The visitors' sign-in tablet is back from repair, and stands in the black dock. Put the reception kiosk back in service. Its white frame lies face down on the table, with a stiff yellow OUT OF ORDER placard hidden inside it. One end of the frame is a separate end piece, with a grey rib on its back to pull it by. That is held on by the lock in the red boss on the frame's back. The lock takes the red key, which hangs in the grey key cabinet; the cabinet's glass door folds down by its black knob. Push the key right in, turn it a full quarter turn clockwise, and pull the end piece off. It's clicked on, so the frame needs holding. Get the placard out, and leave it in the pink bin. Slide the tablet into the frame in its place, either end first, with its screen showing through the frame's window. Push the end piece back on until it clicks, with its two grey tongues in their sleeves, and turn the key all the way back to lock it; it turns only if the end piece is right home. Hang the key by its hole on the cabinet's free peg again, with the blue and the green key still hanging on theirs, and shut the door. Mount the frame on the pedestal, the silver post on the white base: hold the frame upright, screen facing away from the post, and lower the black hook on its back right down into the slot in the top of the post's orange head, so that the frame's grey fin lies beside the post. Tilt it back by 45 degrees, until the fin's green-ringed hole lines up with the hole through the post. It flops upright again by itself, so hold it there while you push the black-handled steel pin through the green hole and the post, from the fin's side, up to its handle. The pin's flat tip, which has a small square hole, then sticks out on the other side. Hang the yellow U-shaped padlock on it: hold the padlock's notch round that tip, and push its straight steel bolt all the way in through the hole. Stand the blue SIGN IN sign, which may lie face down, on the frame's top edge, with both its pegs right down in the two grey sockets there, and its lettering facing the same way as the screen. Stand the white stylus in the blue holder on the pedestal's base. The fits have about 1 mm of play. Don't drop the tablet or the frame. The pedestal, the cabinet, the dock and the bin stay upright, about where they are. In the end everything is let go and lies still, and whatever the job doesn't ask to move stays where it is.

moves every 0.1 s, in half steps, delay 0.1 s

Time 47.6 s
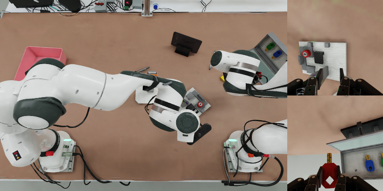C569 R652706357585553500502497600030e633589279 L555719305522594527425534443036e429614298

R384556472490544506490
R382556470490542506490
R382554468490542504490
R382552464490544504490
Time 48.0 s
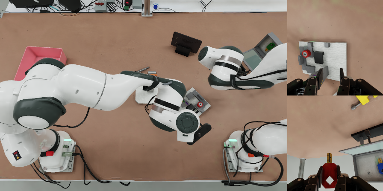C569 R639710352584553484520497598030e628591291 L555719305522594527425534443036e429614298

R380554464490544504490
R380554464490544504490
R380554464490544504490
R378554462490544504490
